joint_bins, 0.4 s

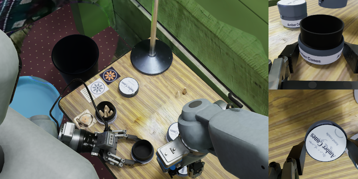R joints -111 -48 50 130 5 -4 -42, 285 -223 57, 1 0 -100, 46 89 0, 60. L joints 85 -57 8 -114 -4 1 15, 261 -106 13, 45 -85 -27, -88 -47 0, 62. Camera 22 -237 960, 37 25 -89, 55 -83 0

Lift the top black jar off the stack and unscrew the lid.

112 126 129 124 130 114 134 136 128 128 128 128 128 128 128 137
